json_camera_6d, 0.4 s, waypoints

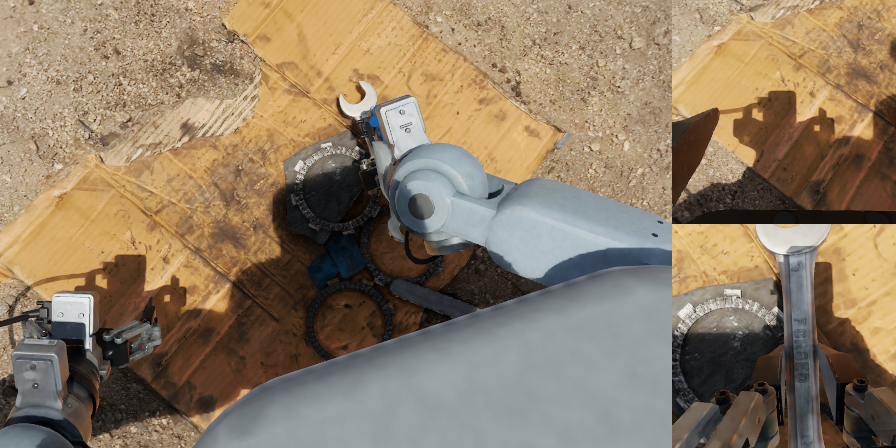R 60 -84 1164, -13 -17 98, 94 -33 7, 23. L -261 84 1019, 1 -46 89, 100 2 0, 101. Camera 1208, 0 -21 -98
{"right": {"position": [0.060, -0.084, 1.164], "rotation": [-0.305, -0.930, -0.206, 0.943, -0.326, 0.072], "gripper": 0.023}, "left": {"position": [-0.261, 0.084, 1.019], "rotation": [0.021, -0.888, -0.460, 1.000, 0.024, 0.000], "gripper": 0.101}}

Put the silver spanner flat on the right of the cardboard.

{"right": {"position": [0.154, -0.125, 1.176], "rotation": [-0.349, -0.922, -0.167, 0.928, -0.365, 0.077], "gripper": 0.000}, "left": {"position": [-0.261, 0.084, 1.019], "rotation": [0.020, -0.888, -0.460, 1.000, 0.023, 0.001], "gripper": 0.101}}
